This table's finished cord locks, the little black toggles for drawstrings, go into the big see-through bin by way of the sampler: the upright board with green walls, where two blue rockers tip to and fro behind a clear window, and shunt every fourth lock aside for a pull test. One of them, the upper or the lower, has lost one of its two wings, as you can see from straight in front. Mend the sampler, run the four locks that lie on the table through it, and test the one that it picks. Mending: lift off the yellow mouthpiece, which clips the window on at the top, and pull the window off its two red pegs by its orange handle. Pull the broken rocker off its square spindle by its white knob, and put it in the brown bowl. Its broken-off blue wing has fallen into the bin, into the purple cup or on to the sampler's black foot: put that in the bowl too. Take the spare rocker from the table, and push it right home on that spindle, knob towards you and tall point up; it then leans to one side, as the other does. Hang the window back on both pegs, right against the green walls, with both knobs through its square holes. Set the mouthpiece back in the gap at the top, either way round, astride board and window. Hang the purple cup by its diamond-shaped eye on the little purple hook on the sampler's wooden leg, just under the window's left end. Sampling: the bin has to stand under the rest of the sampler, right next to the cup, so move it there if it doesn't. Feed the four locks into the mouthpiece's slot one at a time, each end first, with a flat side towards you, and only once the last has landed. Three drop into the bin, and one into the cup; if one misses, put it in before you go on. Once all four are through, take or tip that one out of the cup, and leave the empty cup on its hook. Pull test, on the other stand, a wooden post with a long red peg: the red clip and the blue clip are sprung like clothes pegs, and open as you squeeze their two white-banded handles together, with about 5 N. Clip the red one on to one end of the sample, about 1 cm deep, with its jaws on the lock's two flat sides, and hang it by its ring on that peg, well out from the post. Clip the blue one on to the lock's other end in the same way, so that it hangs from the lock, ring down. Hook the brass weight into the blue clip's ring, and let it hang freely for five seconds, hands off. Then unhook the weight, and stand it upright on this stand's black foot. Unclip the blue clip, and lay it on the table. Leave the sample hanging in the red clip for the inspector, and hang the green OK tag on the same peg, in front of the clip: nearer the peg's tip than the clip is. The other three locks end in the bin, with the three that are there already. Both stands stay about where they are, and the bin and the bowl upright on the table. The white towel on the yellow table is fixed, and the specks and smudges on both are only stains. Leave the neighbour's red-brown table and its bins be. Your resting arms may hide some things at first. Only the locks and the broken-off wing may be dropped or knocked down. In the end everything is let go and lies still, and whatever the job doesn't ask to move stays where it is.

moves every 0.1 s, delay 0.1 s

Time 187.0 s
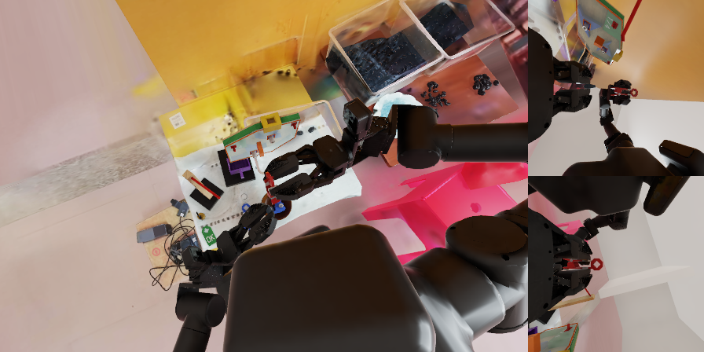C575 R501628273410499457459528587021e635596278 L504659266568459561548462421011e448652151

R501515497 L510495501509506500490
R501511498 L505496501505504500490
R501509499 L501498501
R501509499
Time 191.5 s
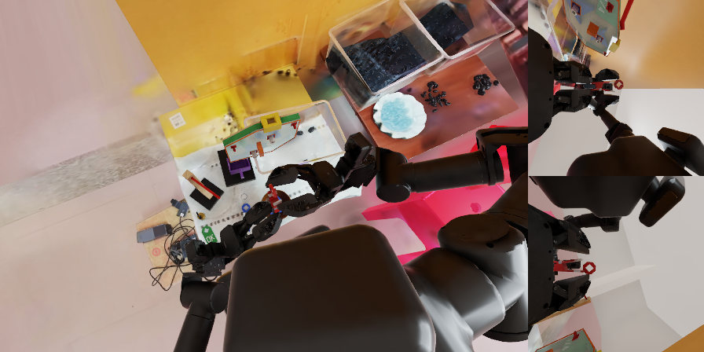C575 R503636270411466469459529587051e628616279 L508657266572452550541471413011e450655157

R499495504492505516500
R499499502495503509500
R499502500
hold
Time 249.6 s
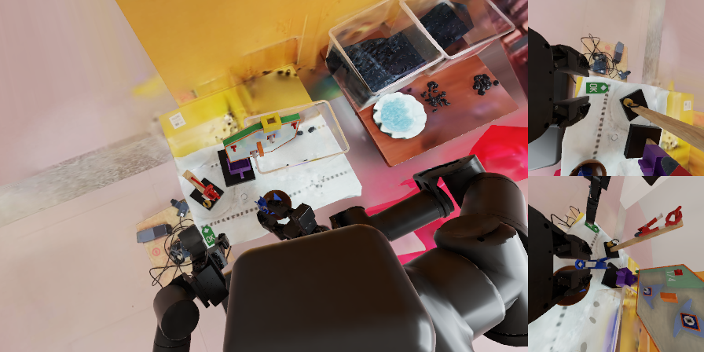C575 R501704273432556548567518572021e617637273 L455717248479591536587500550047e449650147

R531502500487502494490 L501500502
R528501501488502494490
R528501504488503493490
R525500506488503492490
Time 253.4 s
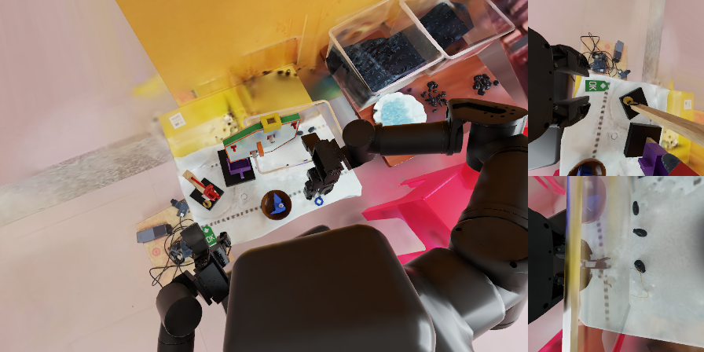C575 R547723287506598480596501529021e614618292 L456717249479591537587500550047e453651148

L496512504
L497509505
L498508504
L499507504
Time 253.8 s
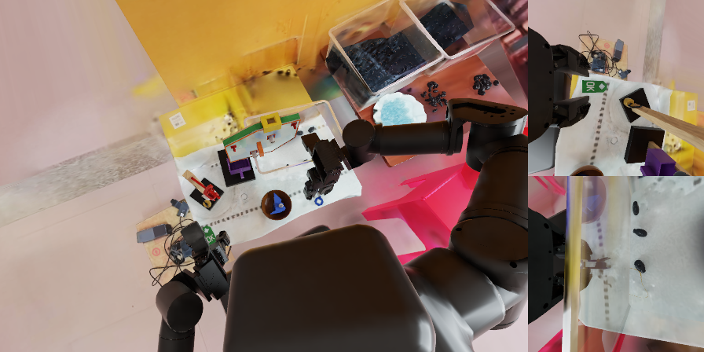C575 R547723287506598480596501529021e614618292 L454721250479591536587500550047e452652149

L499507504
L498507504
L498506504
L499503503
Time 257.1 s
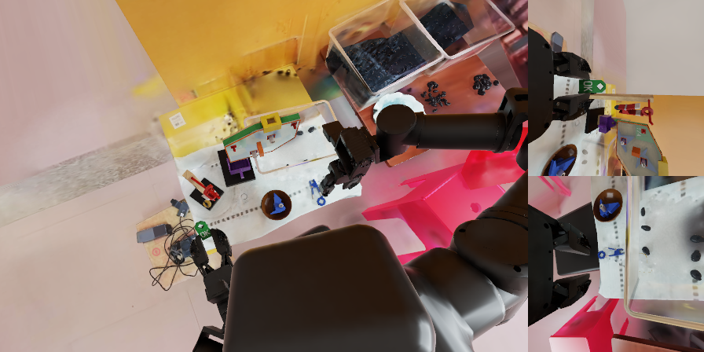C575 R558702286506598480596500529047e627603286 L456692254459527587590501543033e454635129

L506480505517501509490
L508478506516501509490e514516511
L509476507516501509490
L508476506515501508490
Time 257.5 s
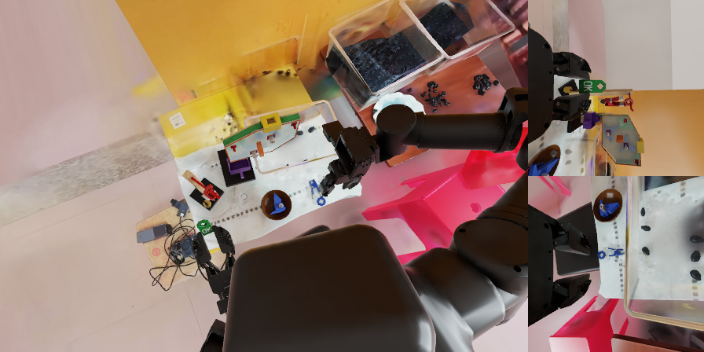C575 R558702286506598480596500529047e627603286 L459683256459500591591503541033e459641132

L509477507513501508490
L510479506511500507490
L510479506511500506490
Re498496503 L510481506510500505490
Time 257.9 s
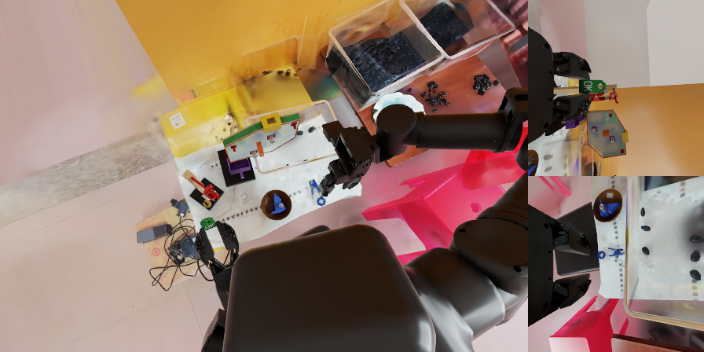C575 R558702286506598480596500529047e627603286 L463674259462478590591506540033e462646137

Re498496503 L511482507509500504490
L512483506508500503490
L512484506508500503490
L512487506507499502490
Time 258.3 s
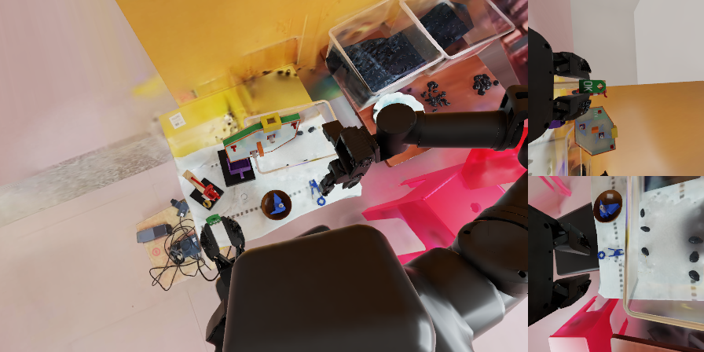C575 R558702287506598481596500529047e627602287 L468666261464463586591506541033e466650142

L512489507506498501490
L514492507504498500490
L514494507503498499490
L513497508501497498490
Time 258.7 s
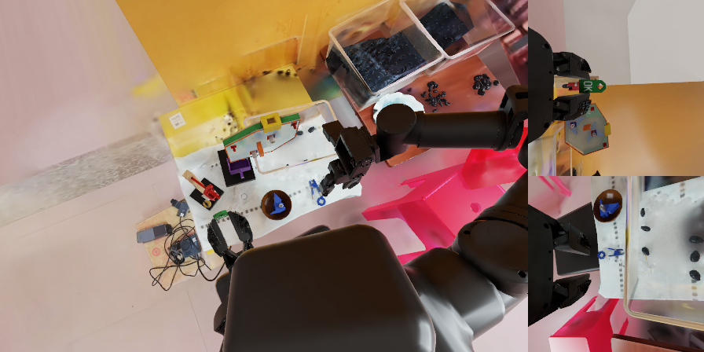C575 R558702286506598480596500529047e627602287 L473662263463457582590505543033e470653146

L513498508501497497490e504506510
L511498509501497497490e500507511
L510498511501498498490
L505499507
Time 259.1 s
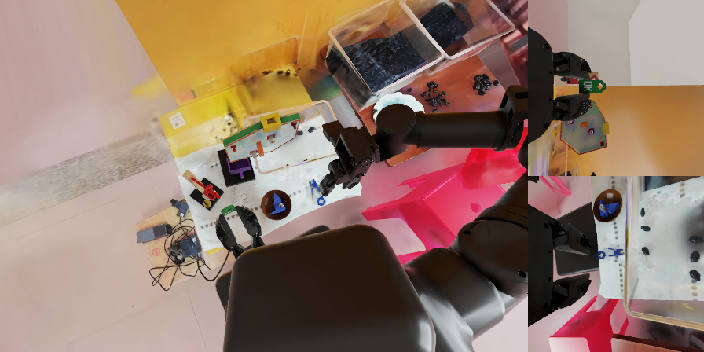C575 R558702286506598480596500529047e627602287 L478661267458457580588501547033e473655149

L499499505
L495500505e487503506
L494500507e484504507
L495498506
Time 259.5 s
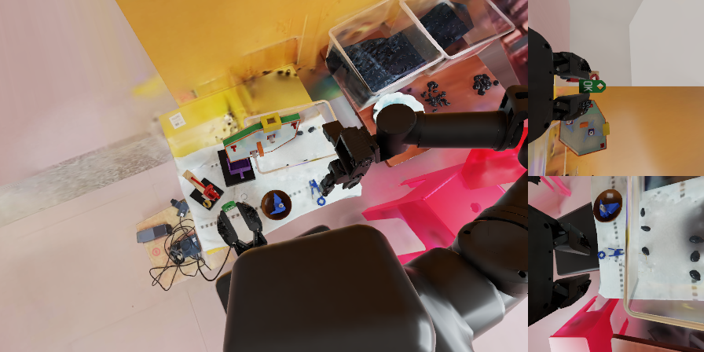C575 R558702286506598480596500529047e627602287 L478661269457458580588500548033e473656151

L495499505
L493500504
L495500503
L497500501e491501503
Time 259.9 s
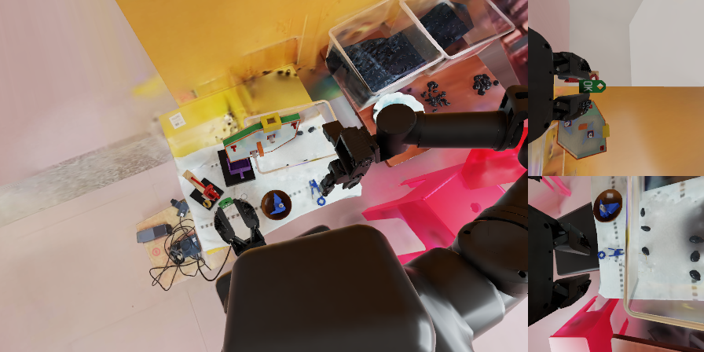C575 R558702286506598480596500529047e627602287 L476661271457457580588500548033e469657153

Le492501503
hold
hold
hold
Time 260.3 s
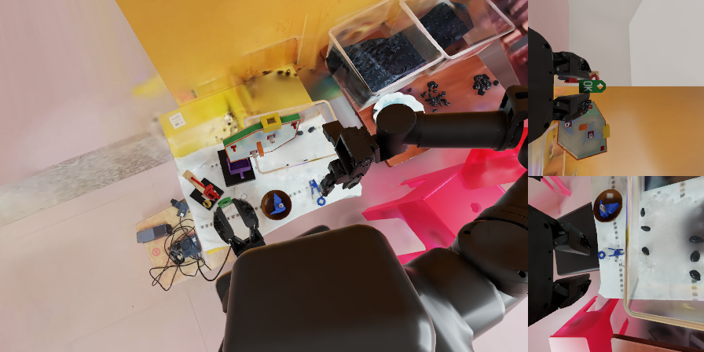C575 R558702286506598480596500529047e627602287 L475661271457457580588500547033e468657154

hold
L494502504
L490503508499500499490
L490503508
L492503506
L493502505
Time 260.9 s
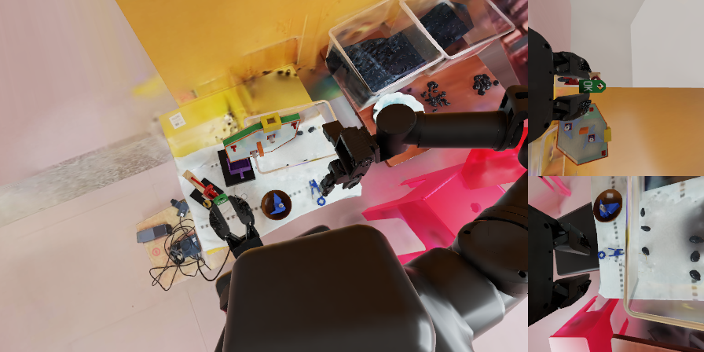C575 R558702286506598480596500529047e627602287 L472662273456459580588499548033e466658155

L493502504e490501505
L494502504e489501505
L495502505
L497501503
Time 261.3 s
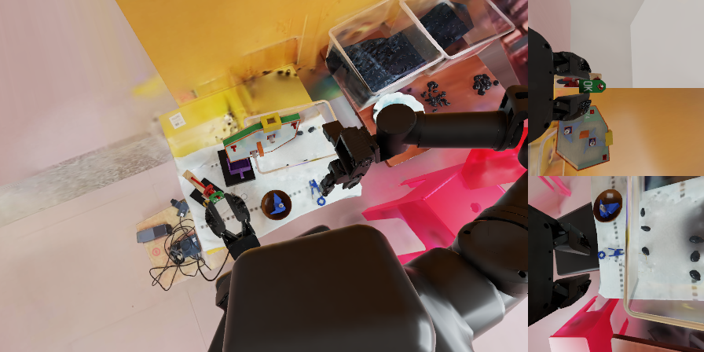C575 R558702286506598480596500529047e627602287 L469662275456458580588499548033e463658157

L499503501
L500505500
L500503500
hold
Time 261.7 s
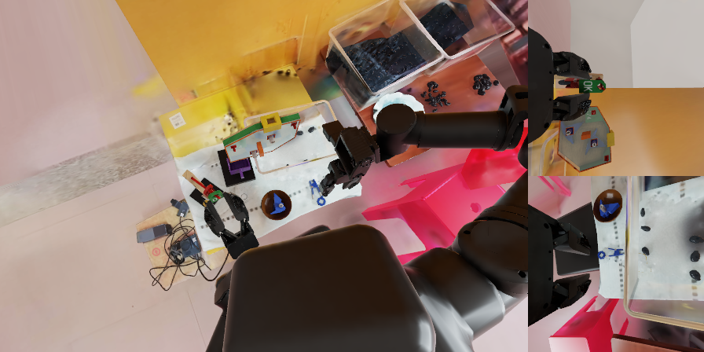C575 R558702286506598480596500529047e627602287 L469663276457459580588500548033e463658158

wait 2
L501501500500500500515
L501501500500500500515
L501500500500500500514
L501499500500500500507
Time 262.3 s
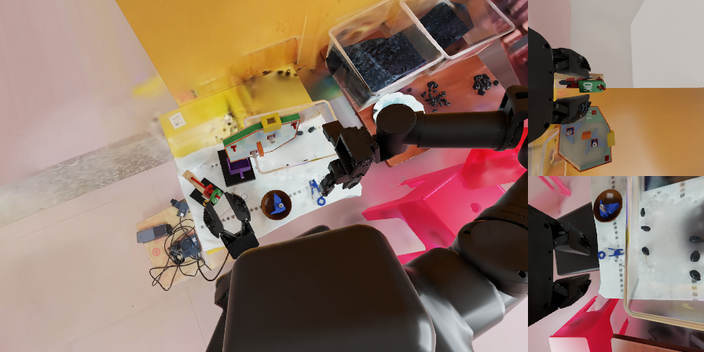C575 R558702286506598480596500529047e627602287 L469664276457459580588500548041e463659158

hold
hold
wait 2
L506506490
L511510481
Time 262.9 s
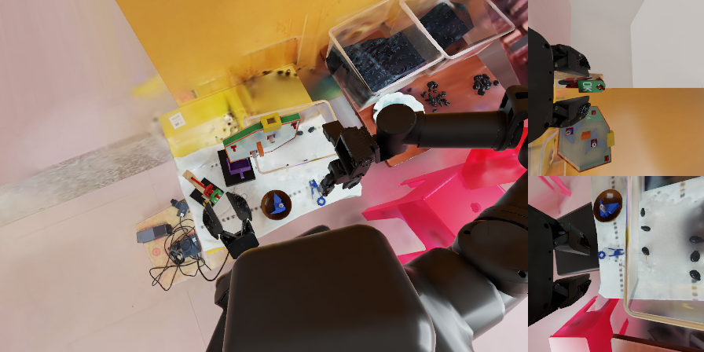C575 R558702286506598480596500529047e627602287 L469663275456458580588500548047e463658158

L512512481
L509510485
L507508487
L507507489
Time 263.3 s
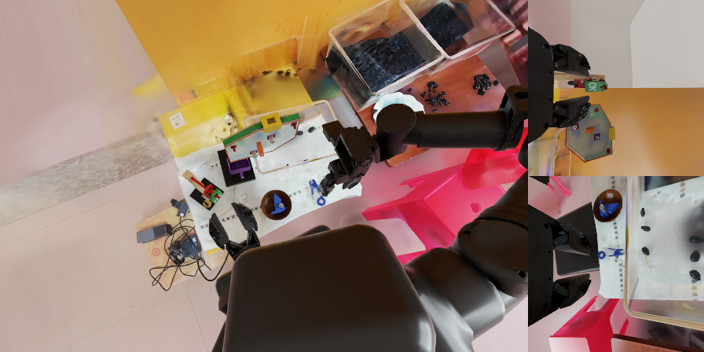C575 R558702286506598480596500529047e627602287 L473667269456458580588500548047e464658156

L506505491
L504504492
L503504493
L504505493
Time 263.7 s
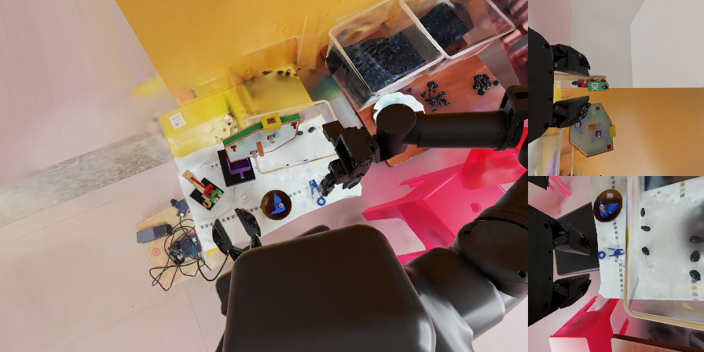C575 R558702286506598480596500529047e627602287 L474669265456458580588500548047e465657154

L504505493
L504504494
L502502497
L501501498
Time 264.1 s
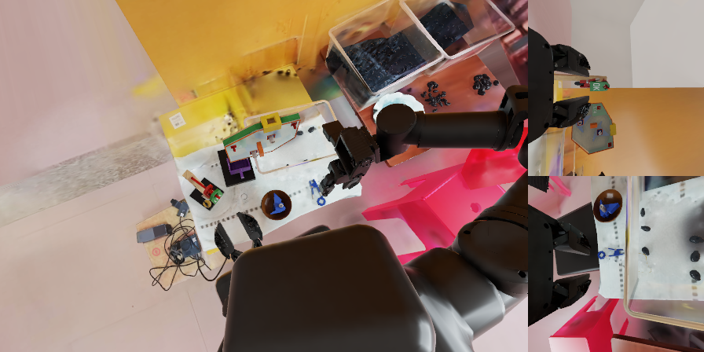C575 R558702286506598480596500529047e627602287 L476670263457458580588500548047e465657154

hold
hold
hold
hold
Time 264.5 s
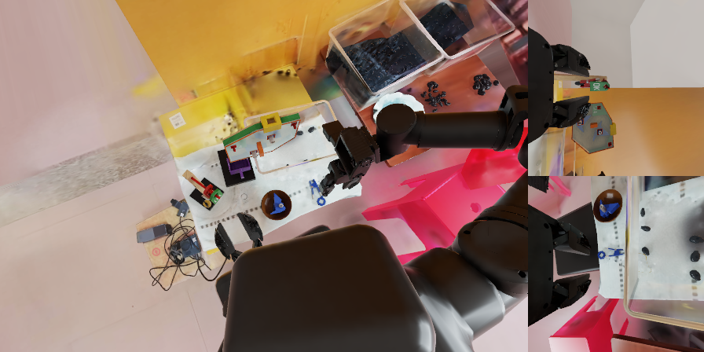C575 R558702286506598480596500529047e627602287 L476670263456459580588500548047e465657154

hold
hold
hold
hold
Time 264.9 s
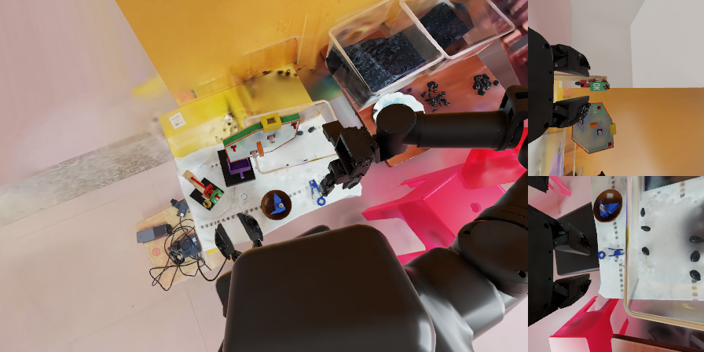C575 R558702286506598480596500529047e627602287 L476670263456459580588500548047e466657154

hold
hold
hold
hold
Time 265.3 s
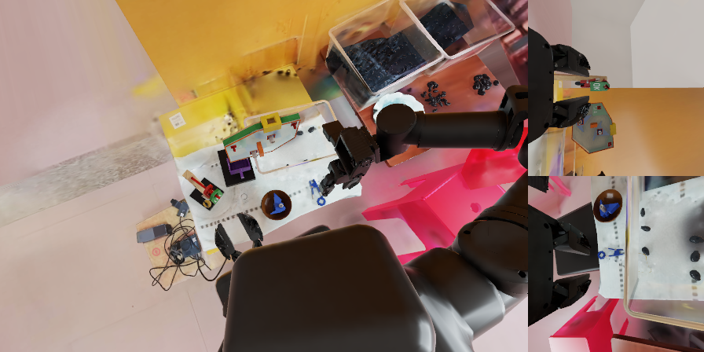C575 R558702286506598480596500529047e627602287 L476670263456459580588500548047e466657154

done
